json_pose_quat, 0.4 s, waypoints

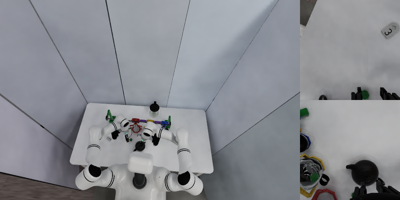R 312 24 117, 5 17 -98, -96 28 0, 26. L 364 154 62, -1 2 -100, 92 38 0, 39. Camera -103 -35 1409, 54 1 -84, 6 -100 3
{"right": {"position": [0.312, 0.024, 0.117], "rotation": [0.069, -0.598, 0.797, 0.053], "gripper": 0.026}, "left": {"position": [0.364, 0.154, 0.062], "rotation": [0.010, -0.555, -0.832, -0.004], "gripper": 0.039}}

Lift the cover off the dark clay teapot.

{"right": {"position": [0.313, 0.029, 0.113], "rotation": [0.069, -0.599, 0.796, 0.052]}, "left": {"position": [0.372, 0.159, 0.058], "rotation": [0.002, -0.562, -0.827, -0.001], "gripper": 0.040}}
